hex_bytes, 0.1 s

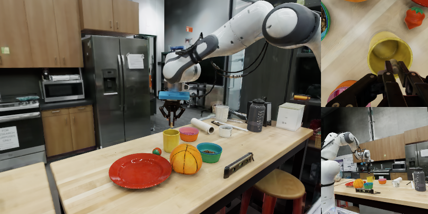R 56 307 907, -2 100 0, -99 -2 11, 15. Camera 459, 0 24 97, 100 0 0

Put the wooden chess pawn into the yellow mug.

800800800800800800FFF
